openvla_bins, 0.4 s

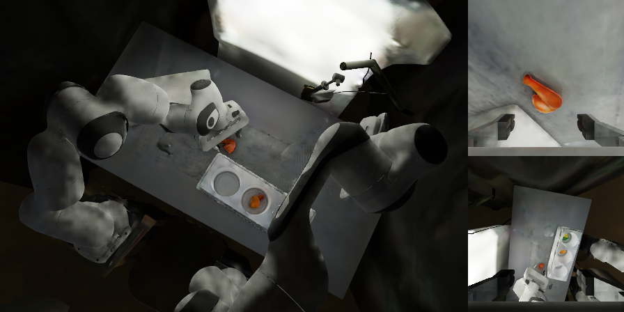R 280 16 868, -17 13 98, -32 93 -18, 77. L -21 -54 1326, 30 61 73, 82 -56 13, 77. Camera 1340, 0 -18 -98

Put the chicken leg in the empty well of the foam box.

128 128 128 128 128 128 255 126 131 138 128 129 129 253
